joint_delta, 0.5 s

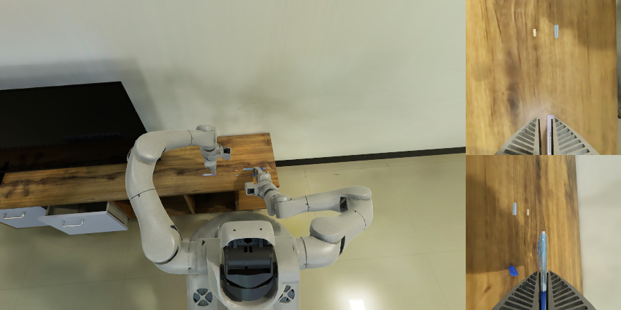R joints 4 -55 -100 -146 24 -79 -34, 498 -87 48, 81 17 -56, 57 -1 82, 7. L joints -58 26 131 -94 -56 45 -40, 511 128 34, 1 0 -100, -100 1 -1, 13. Camera -138 27 1264, 52 0 -86, -4 -100 -2

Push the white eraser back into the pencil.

R521504487505542506467494 L548407432584494554475497
